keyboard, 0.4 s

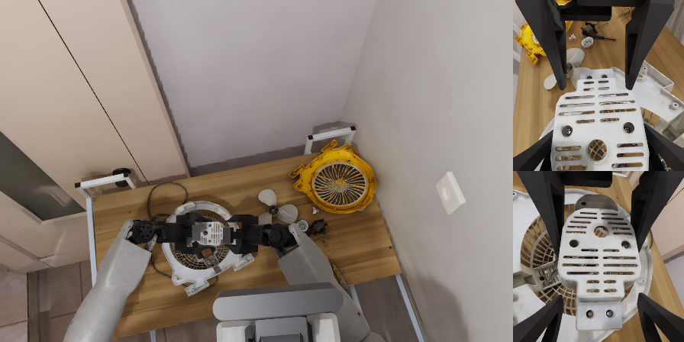R -101 1265 382, -76 61 21, 1 -32 95, 66. L -161 1266 381, 80 58 14, -3 26 -96, 72. Camera 1429, -1 91 42, 100 1 0

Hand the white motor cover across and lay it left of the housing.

R> d35 r11 w4 k2 L> a11 r3 s1 x41
